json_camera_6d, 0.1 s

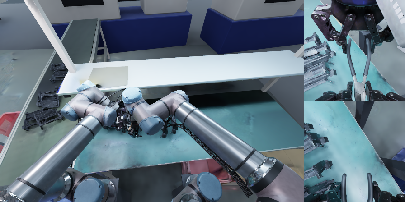R -73 174 704, 1 64 77, -46 68 -57, 58. L -156 144 730, 54 70 47, -43 71 -56, 26. Camera 926, 0 -64 -77
{"right": {"position": [-0.073, 0.174, 0.704], "rotation": [0.886, 0.351, -0.303, -0.464, 0.682, -0.566], "gripper": 0.058}, "left": {"position": [-0.156, 0.144, 0.730], "rotation": [0.722, -0.097, -0.685, -0.431, 0.712, -0.555], "gripper": 0.026}}

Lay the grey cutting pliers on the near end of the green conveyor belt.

{"right": {"position": [-0.073, 0.174, 0.704], "rotation": [0.886, 0.351, -0.303, -0.464, 0.682, -0.566], "gripper": 0.018}, "left": {"position": [-0.156, 0.143, 0.730], "rotation": [0.722, -0.097, -0.685, -0.430, 0.712, -0.555], "gripper": 0.000}}
